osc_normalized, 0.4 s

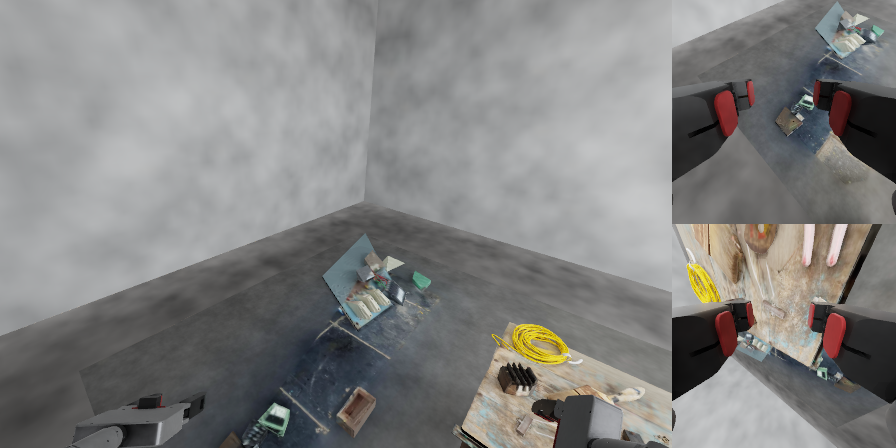R 577 -527 55, 56 -21 -80, -65 50 -58, 106. L 702 437 -8, 74 4 -67, 2 -100 -3, 106. Base. Camera 121 1 824, 92 -2 -40, 0 -100 3

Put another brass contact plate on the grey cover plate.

[-0.019, 0.035, 0.000, 0.007, -0.003, 0.036, -1.00, 0.000, 0.000, 0.000, 0.000, 0.000, 0.000, -1.00, 0.000, 0.000, 0.000]
